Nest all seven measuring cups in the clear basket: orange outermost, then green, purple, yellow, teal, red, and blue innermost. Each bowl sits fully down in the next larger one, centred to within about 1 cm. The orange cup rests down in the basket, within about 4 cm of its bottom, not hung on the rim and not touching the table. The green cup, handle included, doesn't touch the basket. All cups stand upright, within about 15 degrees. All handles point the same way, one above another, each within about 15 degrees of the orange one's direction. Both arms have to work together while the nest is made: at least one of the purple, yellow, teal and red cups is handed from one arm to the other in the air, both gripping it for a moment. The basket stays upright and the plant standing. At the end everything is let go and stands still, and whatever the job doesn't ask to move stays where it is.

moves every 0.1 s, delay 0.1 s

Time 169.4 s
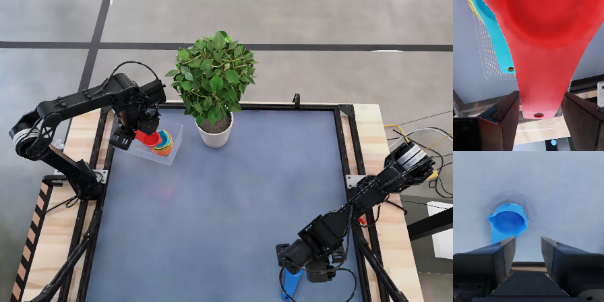C564 R562744274505597476600497506030 L422723374476597506473499404033

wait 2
R500510498 L502504509
R500521495 L505508519
R501526494 L505515521
R501524493 L505521520501500499490
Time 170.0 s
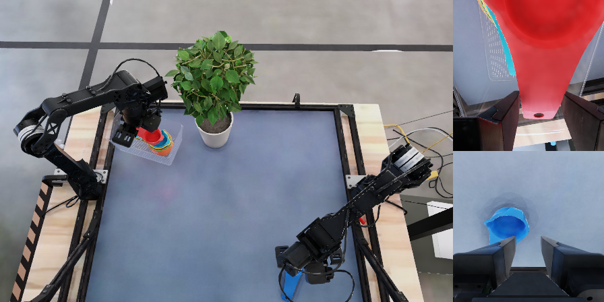C564 R562749273505597476600497506030 L423726378476597505473499404033

R501518496 L503526511
R501512497 L501529504
R500506499499500500471 L500524500
R500502499500500500471 L500518500
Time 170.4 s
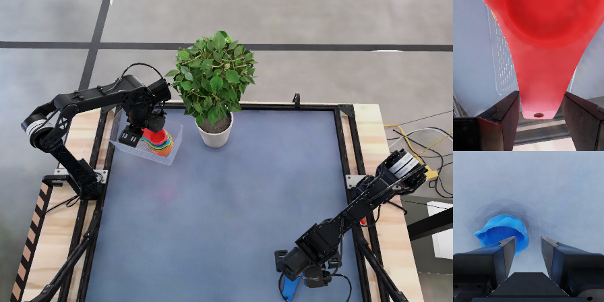C564 R562756272504597475600497506018 L425737382477597506473500404033

R500501500500500500483 L500510500
L499506500
L499503500499500500514
L500502500500500500511
